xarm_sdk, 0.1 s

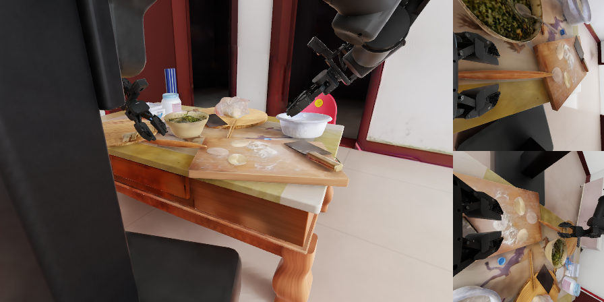R 347 -405 178, 1 71 -70, 100 0 0, 25. L 379 102 41, -15 -68 -72, -96 27 -5, 45. Camera -467 -354 363, 90 18 -39, 20 -98 0
right.set_servo_cartesian([347.1, -405.0, 177.7, 179.6, -45.2, 90.0])
right.set_gripper_position(261)
left.set_servo_cartesian([378.9, 101.6, 41.2, -175.7, -43.7, -108.4])
left.set_gripper_position(466)

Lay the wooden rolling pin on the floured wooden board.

right.set_servo_cartesian([347.0, -405.0, 177.7, 179.5, -45.2, 90.0])
right.set_gripper_position(254)
left.set_servo_cartesian([377.5, 93.0, 22.3, -175.7, -43.6, -108.5])
left.set_gripper_position(455)
